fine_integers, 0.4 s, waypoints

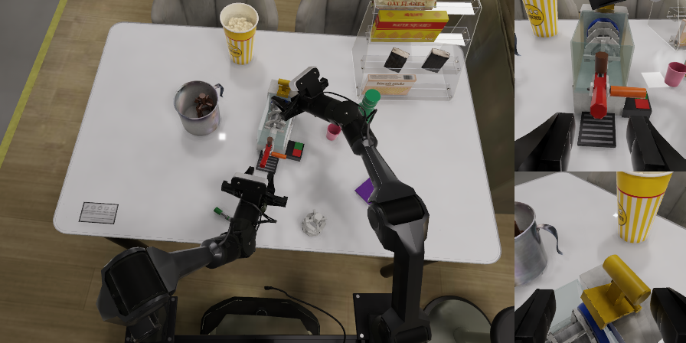R 581 -18 177, 62 64 -45, 72 -69 1, 66. L 347 42 145, 92 -19 -35, -21 -98 0, 35. Camera 13 40 978, 38 1 -92, 6 -100 1
58064,-1827,17658,-21825,-9398,-13457,6603,34668,4201,14530,24716,-2590,17222,3504

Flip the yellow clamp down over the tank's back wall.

57705,-1287,17570,-21605,-9618,-13221,6628,34729,4219,14626,24669,-2506,17247,3422
